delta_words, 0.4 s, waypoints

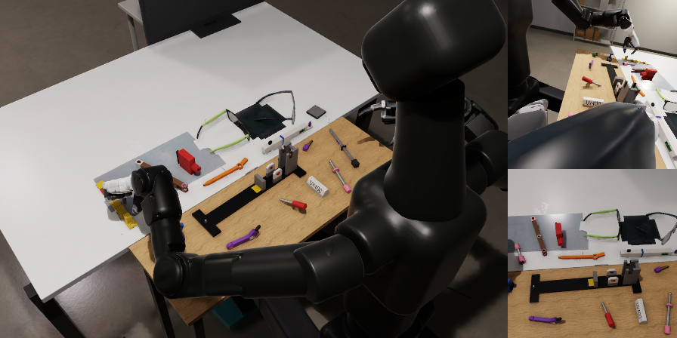R 326 890 962, -78 27 -56, -62 -20 76, 98, tips -29 53 169, -31 165 175, -33 99 117, -52 101 114, -69 103 109. L -325 1001 778, -19 97 -13, -62 -2 79, 40, tips -7 82 174, -7 140 185, 6 98 122, 25 101 123, 44 103 122. Camera 1054, 0 74 68, 100 0 0

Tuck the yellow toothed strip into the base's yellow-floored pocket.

L left 6 down 9 near 1 tipnear 2 ccw 1 tipleft 1 close 3t500499500i500500500
